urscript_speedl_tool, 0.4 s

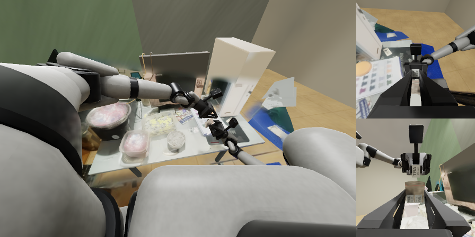R 175 415 361, -76 -64 10, 4 10 99, 41. L 193 361 368, 82 56 -9, -4 -10 -99, 14. Base. Camera 620, 0 72 69, 100 0 0

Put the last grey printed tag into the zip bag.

speedl(in_tool([0.000, 0.000, 0.000, 0.00, 0.00, 0.00]), a=5) # right
rq_move(153) # right
speedl(in_tool([-0.013, -0.003, -0.009, 0.01, 0.00, 0.01]), a=5) # left
rq_move(221) # left
set_base([0.000, 0.000, 0.000])
